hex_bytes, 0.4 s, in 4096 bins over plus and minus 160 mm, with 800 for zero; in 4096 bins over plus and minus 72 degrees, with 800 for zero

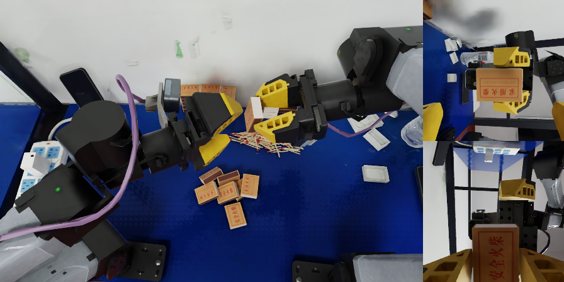R 52 360 229, -98 21 -4, 5 7 -100, 35. L 0 357 209, 89 15 42, 18 -98 -4, 92. Camera 619, -6 89 46, 100 7 0

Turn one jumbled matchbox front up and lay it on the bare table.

7FD805801800800800BB78178148417F3810805019
